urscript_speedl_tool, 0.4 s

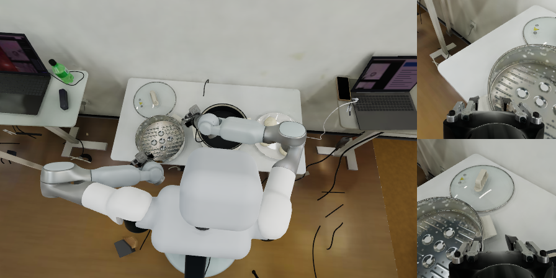R -108 1162 554, -41 77 49, 77 1 64, 41. L -357 1244 359, -41 77 49, 76 0 65, 40. Camera 1359, 1 94 35, 100 -1 0

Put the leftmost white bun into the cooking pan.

speedl(in_tool([-0.026, 0.077, -0.121, -0.03, 0.00, 0.04]), a=5) # right
rq_move(0) # right
speedl(in_tool([0.000, 0.000, 0.000, 0.00, 0.00, 0.00]), a=5) # left
rq_move(140) # left
